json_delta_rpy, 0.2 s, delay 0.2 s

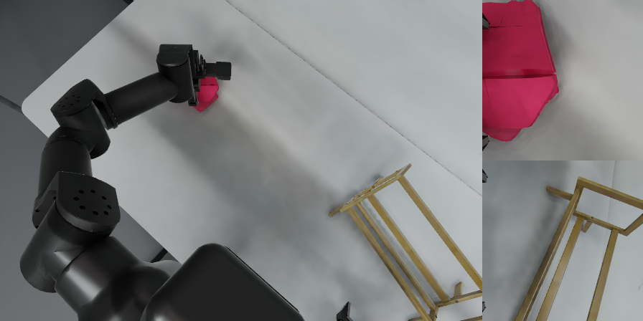R 246 -330 144, 77 22 -60, 27 -96 -1, 107. L 429 474 47, 6 3 -100, -76 -65 -7, 99. Camera 174 48 1052, 17 15 -98, 66 -75 0

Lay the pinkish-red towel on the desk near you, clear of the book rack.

{"left": {"position": {"x": 0.6, "y": 0.8, "z": 0.5}, "rotation": {"roll": 0.0, "pitch": 0.2, "yaw": 0.6}, "grip": 0.55}}
